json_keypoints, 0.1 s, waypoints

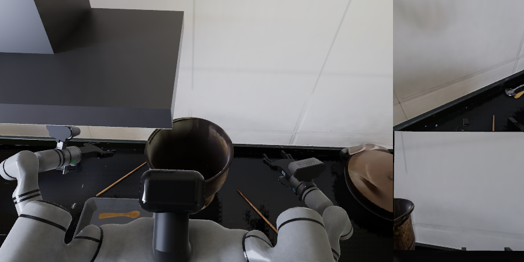R 427 -325 196, 92 26 -28, 27 -96 -2, 66. L 446 295 184, 72 -35 -60, -45 -89 -2, 66. Camera -202 -34 930, 71 -1 -70, 2 -100 3
{"right": {"points": [316.2, -356.3, 229.5, 415.6, -283.5, 197.2, 438.5, -365.9, 195.3]}, "left": {"points": [359.9, 337.7, 255.6, 427.0, 256.9, 183.4, 465.7, 333.3, 184.8]}}

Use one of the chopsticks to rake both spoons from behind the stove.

{"left": {"points": [384.2, 336.1, 243.9, 436.2, 248.0, 167.9, 485.9, 317.7, 169.3]}}
